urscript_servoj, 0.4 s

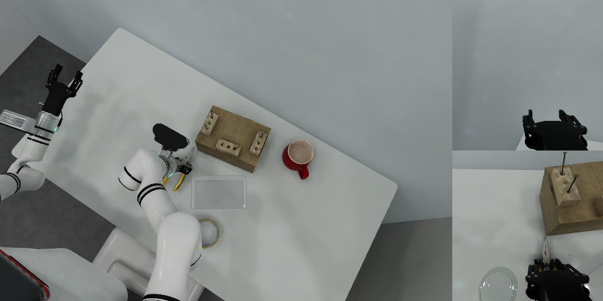R joints 79 122 -148 -42 52 59 76, 399 10 35, 32 0 -95, 0 -100 0, 40. L joints -16 -119 32 8 -142 -75 161, 453 421 176, 98 16 14, 16 -99 5, 62. Camera 258 -222 986, 25 13 -96, 49 -87 1
servoj([1.3720, 2.1362, -2.5758, -0.7390, 0.9088, 1.0251, 1.3221]) # right
rq_move(91) # right
servoj([-0.2877, -2.0847, 0.5644, 0.1350, -2.4779, -1.3042, 2.8148]) # left
rq_move(0) # left

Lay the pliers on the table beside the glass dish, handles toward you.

servoj([1.3809, 2.1703, -2.6244, -0.6593, 0.9474, 0.9668, 1.3083]) # right
rq_move(165) # right
